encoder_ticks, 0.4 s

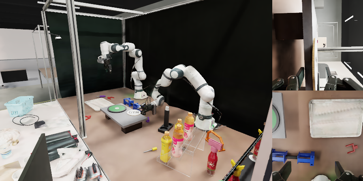R joints 8 -1 1 -93 -1 83 6, 502 -445 448, -15 -4 -99, 4 -100 3, 87. L joints -61 43 -13 -118 109 88 111, 421 50 109, 100 5 0, 0 0 100, 47. Camera 1284 1222 755, -56 -78 -28, -82 58 0
2144,2036,2060,994,2035,2994,2113,87,1352,2537,1904,705,3292,3050,3315,47

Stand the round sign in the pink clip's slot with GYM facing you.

2144,2036,2060,994,2035,2994,2113,87,1357,2537,1902,706,3295,3058,3318,47
